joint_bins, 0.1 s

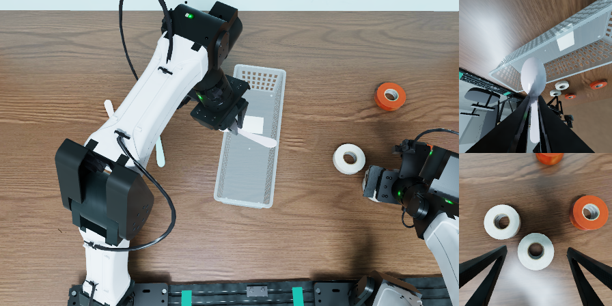R joints -21 68 27 -19 -6 -11, 254 -333 62, 51 -9 -86, -16 -99 1, 92. L joints -27 122 119 -89 25 -79, 326 12 184, -21 -34 -92, 80 -59 4, 13. Camera 54 25 792, 34 0 -94, 0 -100 0

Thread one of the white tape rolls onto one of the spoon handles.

128 138 126 138 128 128 255 128 128 128 128 128 128 0
